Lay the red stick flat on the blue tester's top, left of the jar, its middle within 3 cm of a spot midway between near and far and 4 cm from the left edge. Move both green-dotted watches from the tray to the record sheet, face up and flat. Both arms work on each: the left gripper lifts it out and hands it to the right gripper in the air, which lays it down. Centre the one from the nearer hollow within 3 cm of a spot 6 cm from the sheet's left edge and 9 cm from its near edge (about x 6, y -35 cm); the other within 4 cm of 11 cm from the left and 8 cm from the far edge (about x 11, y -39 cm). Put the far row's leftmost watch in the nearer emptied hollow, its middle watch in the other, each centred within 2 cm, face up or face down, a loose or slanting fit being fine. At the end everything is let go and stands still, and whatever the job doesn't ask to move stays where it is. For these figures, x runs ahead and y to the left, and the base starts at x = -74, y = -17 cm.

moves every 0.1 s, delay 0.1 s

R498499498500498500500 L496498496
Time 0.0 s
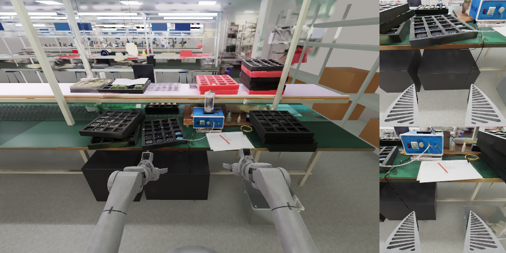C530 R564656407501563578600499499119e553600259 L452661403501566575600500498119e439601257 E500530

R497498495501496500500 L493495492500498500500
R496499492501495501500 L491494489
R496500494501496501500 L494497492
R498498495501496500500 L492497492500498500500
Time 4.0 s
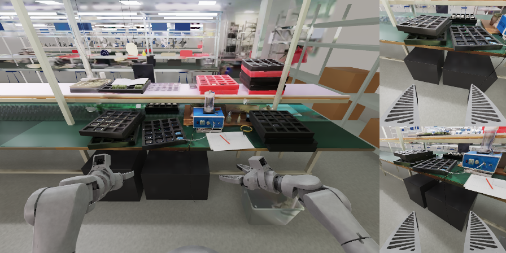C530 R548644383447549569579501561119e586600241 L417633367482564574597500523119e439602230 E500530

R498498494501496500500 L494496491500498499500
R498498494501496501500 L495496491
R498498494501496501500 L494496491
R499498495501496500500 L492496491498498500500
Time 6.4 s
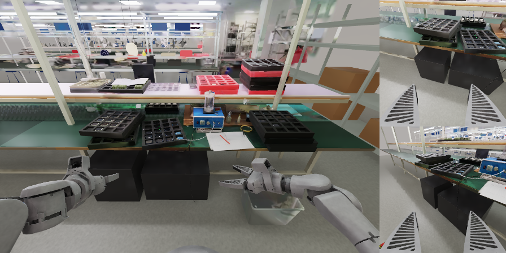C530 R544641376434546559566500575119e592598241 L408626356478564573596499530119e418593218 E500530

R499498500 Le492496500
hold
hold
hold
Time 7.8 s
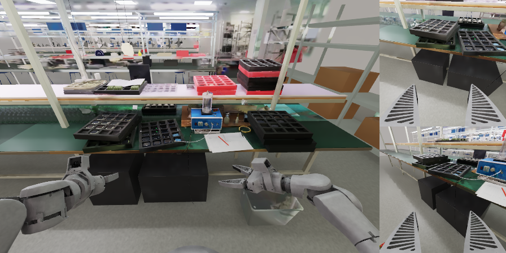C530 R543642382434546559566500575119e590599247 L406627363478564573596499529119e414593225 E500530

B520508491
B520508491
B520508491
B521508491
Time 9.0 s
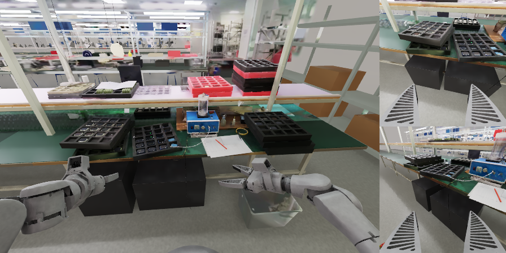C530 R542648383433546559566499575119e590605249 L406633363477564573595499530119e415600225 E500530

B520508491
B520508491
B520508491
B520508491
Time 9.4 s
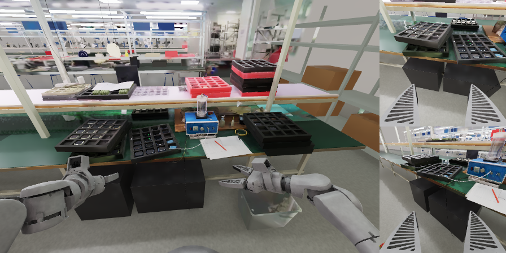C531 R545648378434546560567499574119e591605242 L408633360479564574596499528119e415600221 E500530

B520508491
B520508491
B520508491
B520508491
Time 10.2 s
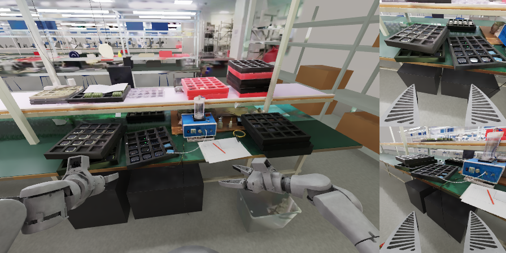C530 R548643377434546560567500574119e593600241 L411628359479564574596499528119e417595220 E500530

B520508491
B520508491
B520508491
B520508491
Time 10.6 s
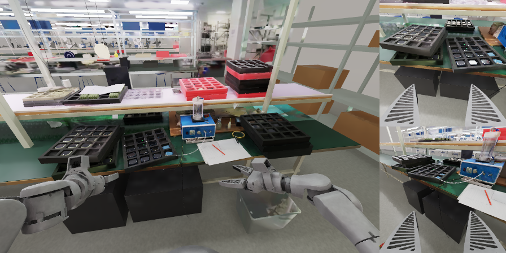C530 R546646382434546560567500574119e593602246 L409630363478564574596499529119e417597225 E500530

B520508491
B520508490
B520508491
B520508491
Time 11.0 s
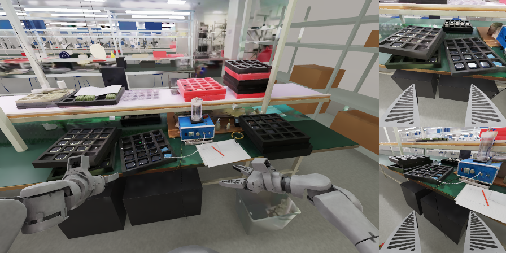C529 R545642383434546560567500574119e591599248 L408627365478564574596499529119e415593226 E500530

B520508491
B520508491
B520508491
B520508491
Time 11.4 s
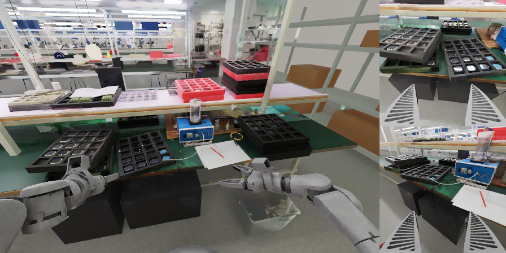C529 R543641383435546560568500574119e588598247 L406626366479564574596499528119e412592227 E500530

B520508491
B520508491
B520508491
B520508491
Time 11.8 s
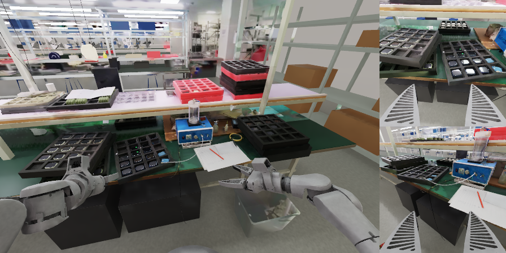C531 R549646379434546559566500575119e596603244 L412631360478564573596499529119e420597221 E500530

B520508491
B520508491
B520508491
B520508491
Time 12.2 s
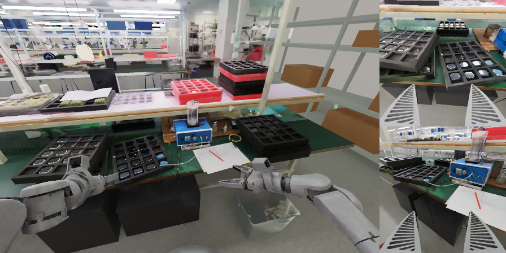C531 R546645381434546560567500574119e591602246 L409630364479564574596499528119e415596225 E500530

B520508491
B520508490
B519508491
B519508491
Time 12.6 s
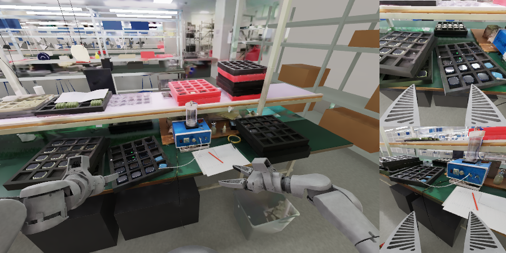C531 R544645378434546559566500575119e591602243 L408630359478564573596499529119e416596220 E500530

B519508491
B520508491
B520508491
B520508491
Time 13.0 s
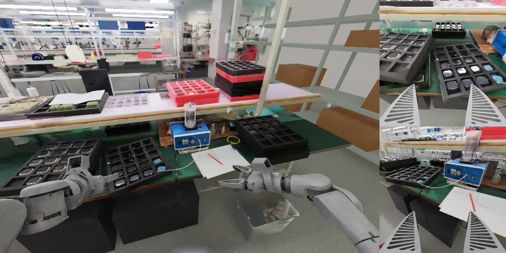C531 R545643381433546558565500576119e594600246 L408628360477564573595499531119e419594221 E500530

B520508491
B520508491
B520508491
B520508491
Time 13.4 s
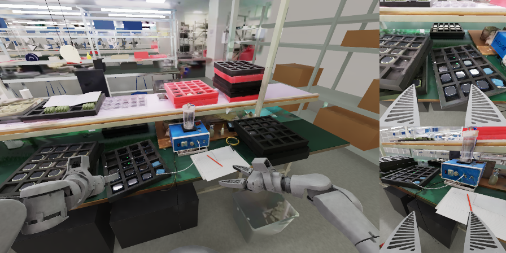C530 R541642382434546559567500575119e588599246 L404627363478564573596499529119e412594225 E500530

B520508491
B520508491
B519508491
B519508491
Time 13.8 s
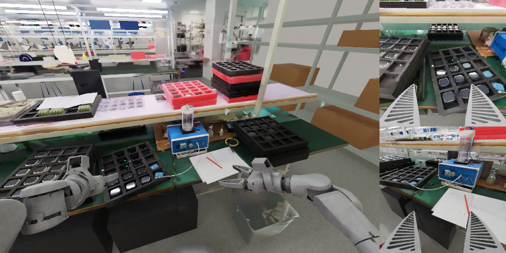C530 R544644378434546559567500574119e591601243 L407629360478564574596499529119e415595221 E500530

B519508491
B520508491
B520508491
B520508491
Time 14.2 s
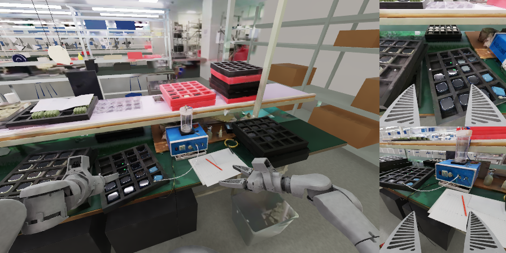C531 R544646381434546559567500575119e591602246 L407631362478564573596499529119e415597224 E500530

B520508491
B520508491
B520508491
B520508491
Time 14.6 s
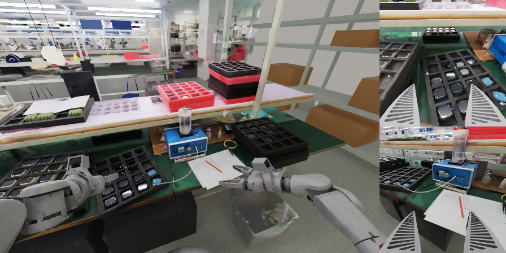C530 R547641387434546559567500575119e594598251 L410626368478564573596499529119e418592229 E500530

B520508491
B520508490
B519508491
B520507491
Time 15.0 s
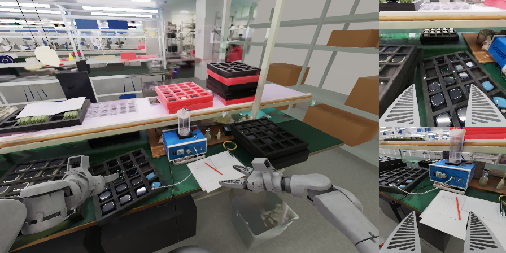C531 R547640382434546559566500575119e594597246 L410625363478564573596499529119e418591224 E500530

B520507491
B520507491
B520507491
B520507491
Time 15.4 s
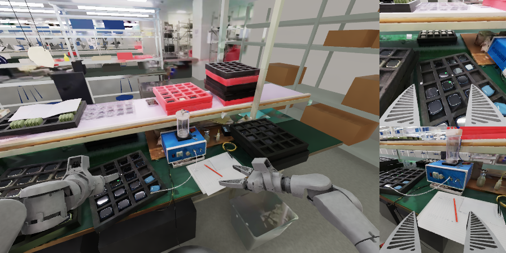C531 R544647383434546559567500575119e591604248 L408632364478564573596499529119e415598225 E500530

B520506491
B520506491
B520506491
B520506491
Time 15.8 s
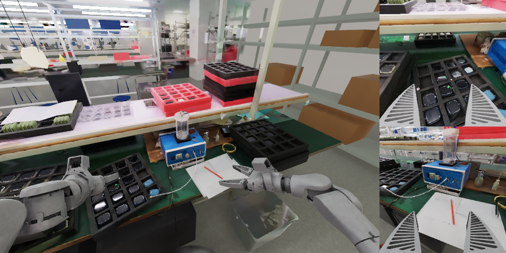C530 R544640381434546559567500575119e591597245 L407625362478564573596499529119e415592223 E500530

B521505491
B521505491
B521505491
B521505491
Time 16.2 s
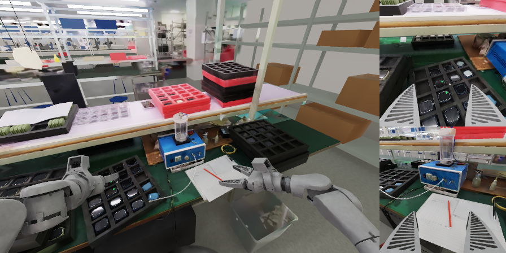C530 R546643380433546559566500575119e594600245 L409628360478564573595499530119e418594222 E500530

B521505491
B521505490
B521505490
B516503493
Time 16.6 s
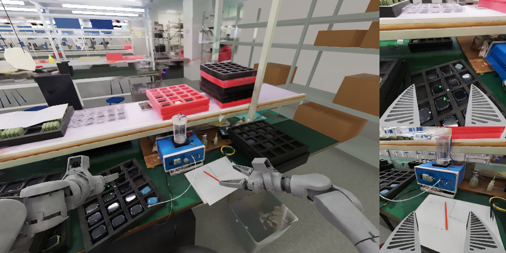C531 R543645381434546560567500574119e588602245 L406630364479564574596499528119e412596225 E500530

B511502496
B507501499
hold
hold
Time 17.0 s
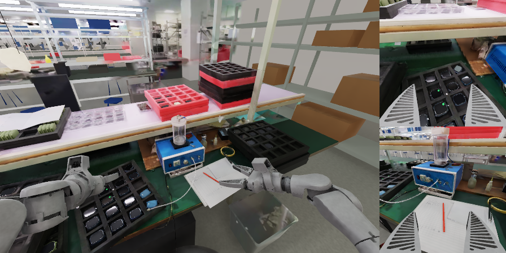C530 R545642379435546560568500574119e590599243 L408627362479564574596499528119e413593223 E500530

hold
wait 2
R495507505500500500460
R490513510500499501460
R483519518500499501460
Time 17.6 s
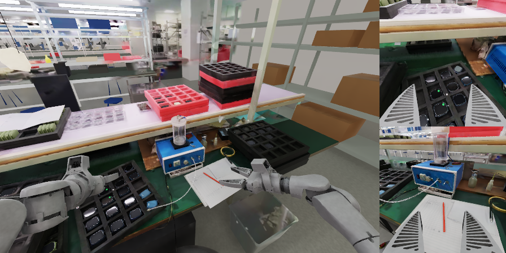C530 R543645380434546560567500574075e588600245 L408627362479564574596499528119e413593223 E500530

R481521523501500500460
R480520525501500500464
R480519524501500501488
R484515520
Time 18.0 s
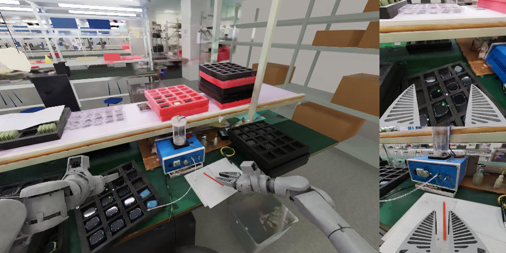C530 R535655387434546559567501574029e583601252 L408627362479564574596499528119e413593223 E500530

R488512516
R492511510
R495511507
R497510504
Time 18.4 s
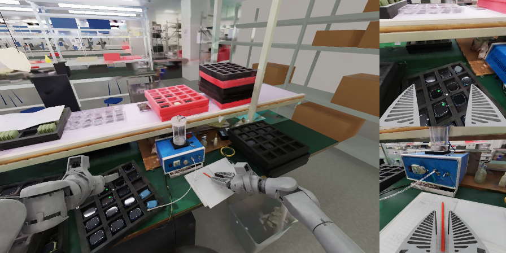C530 R532661391433545560567501574029e579601258 L408627362479564574596499528119e413593223 E500530

R498508503
R498506502
R498506501
R499505501
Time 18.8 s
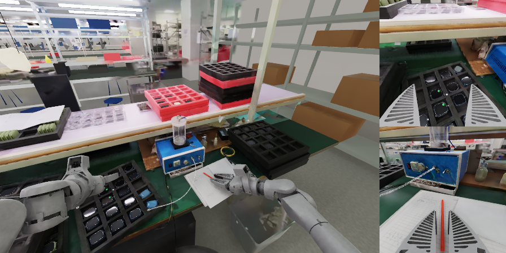C530 R532663392433544560567500574029e578601259 L408627362479564574596499528119e413593223 E500530

R500504501
R500503500
R500503500
R500504500
R500504500
R500503500
R500503500
R500503500
R500503500
R500503500
R500503500
R500503500
R500503500
R500502500
R500502500499500499495
R500502500499500499495
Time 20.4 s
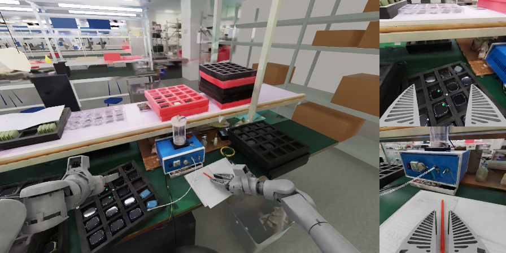C530 R532663392433544560567500574028e578601259 L408627362479564574596499528119e413593223 E500530

R500502500499500499494
R500502499499499500494
R500502499500499500494
R499501498500499500494
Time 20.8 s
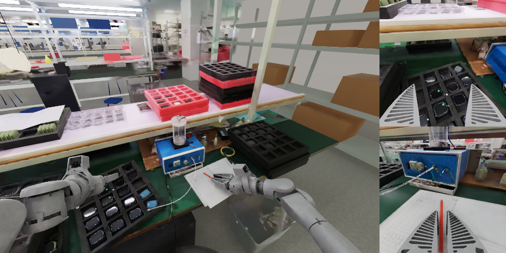C530 R532663392433545560567500574018e578601260 L408627362479564574596499528119e413593223 E500530

R498501498499500500494
R498501498499500500494
R499501498500500500495
R499501498500500500495
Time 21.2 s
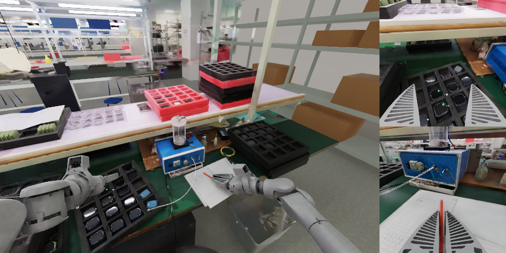C530 R532663392434545560567500574009e578601260 L408627362479564574596499528119e413593223 E500530

R499501499500500500495
R499501499500500500495
hold
hold
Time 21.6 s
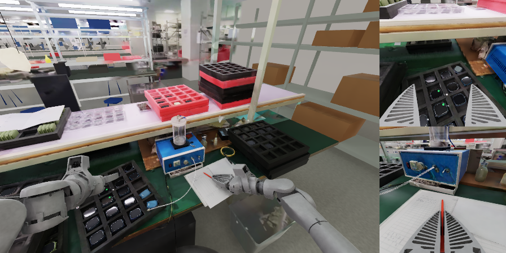C530 R532663392434545560567500574005e578601259 L408627362479564574596499528119e413593223 E500530

R500501500500500500507
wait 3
R500495500
R500489500
R501480501
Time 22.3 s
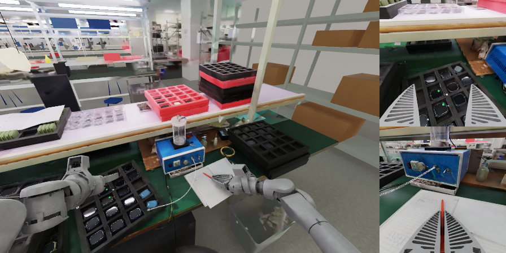C530 R531662391433545559566500575005e578601259 L408627362479564574596499528119e413593223 E500530

R503474502
R502465502
R501457502
R499448501
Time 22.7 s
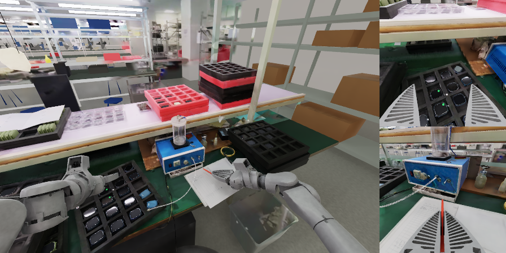C530 R531650391433545559567500575005e581601256 L408627362479564574596499528119e413593223 E500530

R498444501
R489450501500502500500
R482458501500504500500
R469469501501506501500
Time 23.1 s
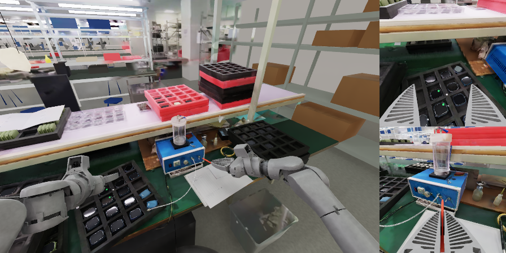C530 R527631391436546561569500573005e581601255 L408627362479564574596499528119e414593223 E500530

R459479500501508501500
R449486500500510501500
R443488500500511501500
R440489500500512502500
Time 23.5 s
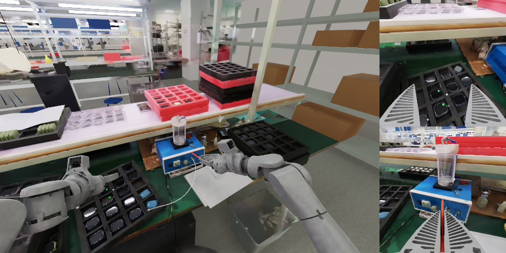C530 R511627391443546568576499564005e570603253 L408627362479564574596499528119e414593223 E500530

R440489501501512502500
R443490505501511502500
R447491508500510502500
R455494520500507501500
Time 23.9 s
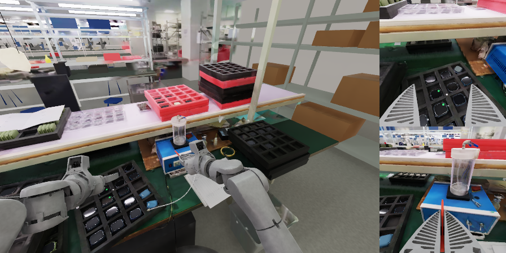C530 R485625392456546577587499550005e547602252 L408627362479564574596499528119e414593223 E500530

R461494531500505501500
R470494543501503501500
R474495549
R482495546
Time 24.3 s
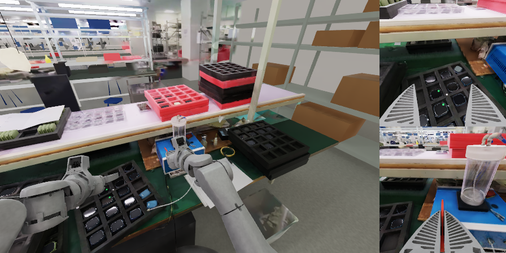C530 R472627406459547578588500547005e535597261 L408627362479564574596499528119e414593223 E500530

R485493540
R490495529e502491528
R494497522e506495522
R501501514
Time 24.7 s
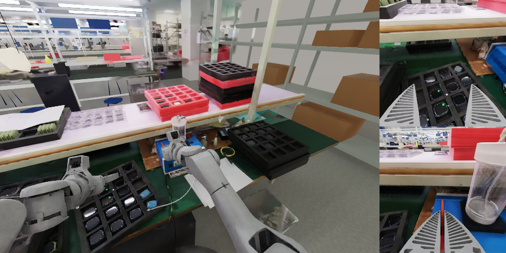C530 R467628416458546578588501547005e532593270 L408627362479564574596499528119e414593223 E500530

R501502508
R501502504
R501501504
R501501503e507502504
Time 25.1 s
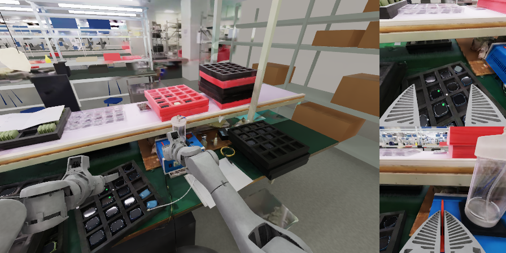C530 R467630418459545579589500546005e534593273 L408627362479564574596499528119e414593223 E500530

R502500502e507502504
R503500502
R503500502
R503500502
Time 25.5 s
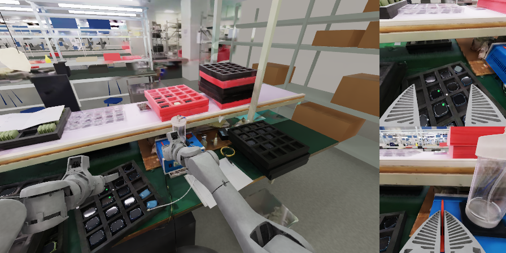C530 R467630418458545579589500547005e535593273 L408627362479564574596499528119e414593223 E500530

R503500502
R502500502
R502500501
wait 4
R500500501500500500519 L499503505499498500460
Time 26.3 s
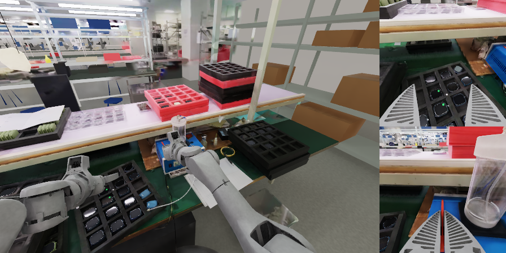C530 R467630418459545579589500546005e535593274 L408627362479564574596499528119e414594224 E500530

R500500500500500500519 L499507509499496500460
R500500500500500500513 L500508512499496500460e499503515
L498505510500497500461e495499510
R501497499 L497504510500497500469
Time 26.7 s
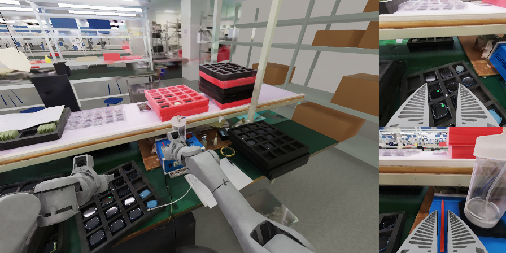C530 R467630418459545579589500546022e535593274 L408630365476565572595500532055e415595228 E500530

R501494498e508503502 L497507511500496499492
R500491497e508503502 L497507513500495499500
R500489498 L497507513499495500500
R498488497 L497507514499496500500
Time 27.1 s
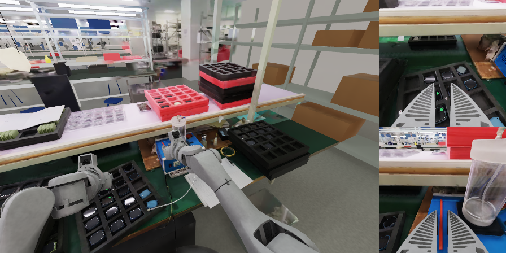C530 R469628417459546579589500546023e537594274 L407634369472567569593500538034e416597233 E500530

R497492497 L498504510
R497495495 L498504509500497499500
R499496492 L498506511500496499500
R499496490 L498507513500495500500
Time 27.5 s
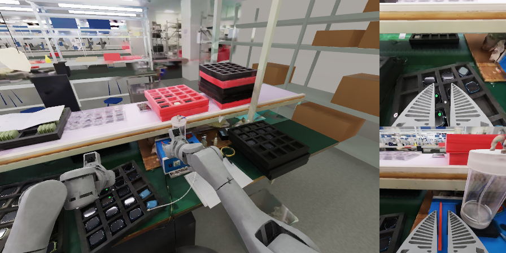C530 R470625416459546579589500546023e538594273 L406637373470567567591500541034e419599239 E500530

R499496490 L497507513500495500500
R499496490e508505496 L497507513500495499500e518507517
R498498492e507504498 L498504510500497499500e519507513
R501499491 L504506510500498498500
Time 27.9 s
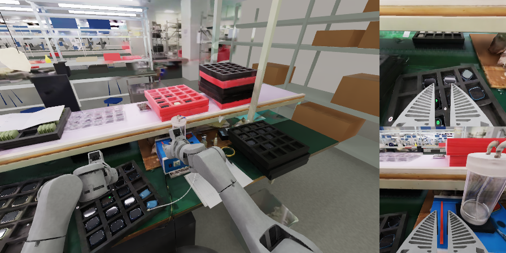C530 R471624414459546579589500546023e540596271 L405639377466568565589500547034e423600244 E500530

R501498487 L500508511499496499500
R501499484 L500508513499496500500
R501500484 L498507514500496500500
R501500484 L497507513500495499500e520504517
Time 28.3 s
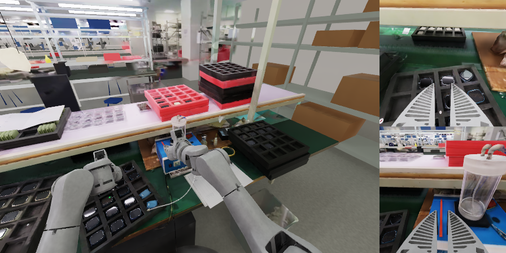C530 R473623410459545579589500546023e542597269 L405643381464569563586500550034e427602249 E500530

R500500488 L498505509500496499500e522505514
R500500487 L506505509500498498500
R501500485 L502506508499498499500
R502500483 L500505510499498500500
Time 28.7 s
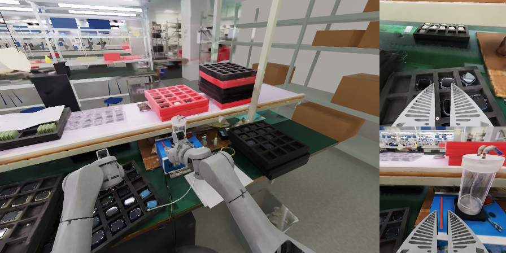C530 R475622405460545579589500546023e544599265 L405646384461570560584500555034e433603254 E500530

R502500483 L498504510500497500500e515501513
R501499483 L498504509500496500500e519501513
R501499483 L504506510500497498500
R501500483 L502505510
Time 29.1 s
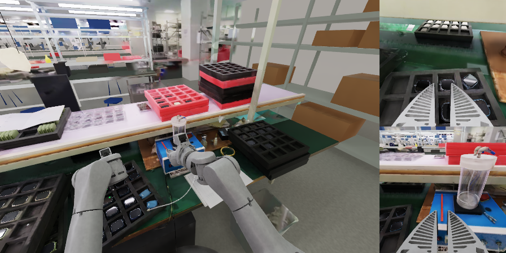C530 R477622400460545579589500546023e545601261 L404648387458570558581501558034e437603258 E500530

R501500483 L500503508500498500500
R501500483 L499502507e512500509
R501500482 L500502506500498500500e513500509
R501500482500498501500 L504504506
